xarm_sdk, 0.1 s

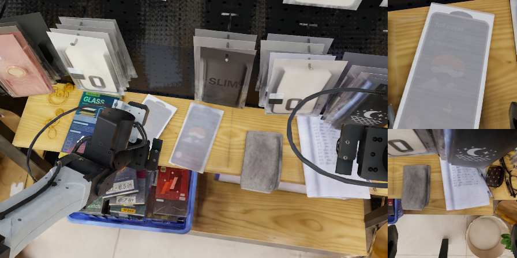R 274 -281 302, 47 -2 -88, -2 -100 1, 98. L 355 126 45, 62 -12 -78, -18 -98 1, 98. Camera 60 -34 802, 40 4 -91, 10 -99 0
right.set_servo_cartesian([274.3, -280.8, 301.6, 179.6, -27.9, -1.1])
right.set_gripper_position(850)
left.set_servo_cartesian([354.7, 126.2, 45.3, 179.4, -39.0, -10.2])
left.set_gripper_position(850)

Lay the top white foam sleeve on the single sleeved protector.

left.set_servo_cartesian([356.5, 133.6, 46.1, 180.2, -39.4, -8.1])
